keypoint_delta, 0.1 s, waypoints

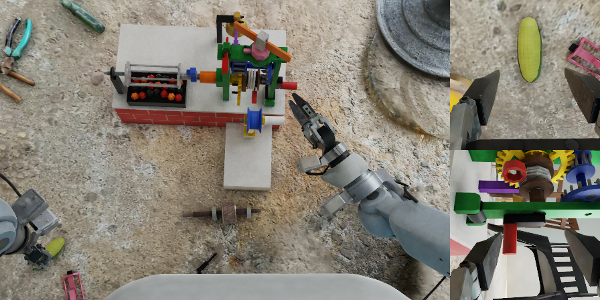R 144 1001 376, -60 -10 80, -1 -99 -13, 63. L -401 1113 76, -5 100 -7, 74 -1 -68, 65. Camera 1201, 0 97 26, 100 0 0

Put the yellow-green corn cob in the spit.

R500500500501504501501495500 L496501501502500498495499504
